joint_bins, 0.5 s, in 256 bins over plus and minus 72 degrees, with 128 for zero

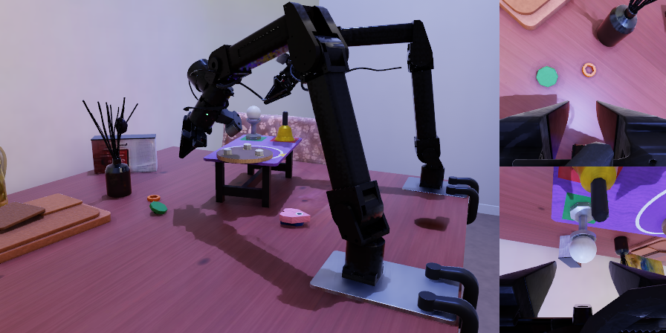R joints 16 100 97 -43 -10 -10, 448 -140 236, 60 36 -71, -51 86 0, 67. L joints -18 112 93 -40 -13 124, 482 205 144, 55 9 -83, 58 -75 31, 32. Camera -182 944 362, 52 -81 -25, -84 -54 0

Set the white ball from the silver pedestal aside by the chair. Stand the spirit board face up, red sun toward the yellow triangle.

128 128 128 128 128 128 199 143 104 78 183 173 128 95
